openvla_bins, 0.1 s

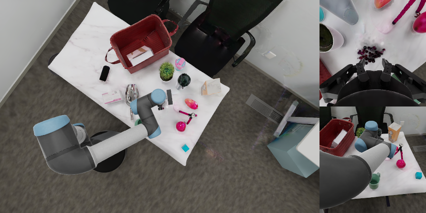R -5 -40 1049, 0 5 100, 13 99 -5, 56. Camera 1154, 1 -4 -100

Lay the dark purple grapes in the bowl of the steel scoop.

128 129 140 128 128 128 168
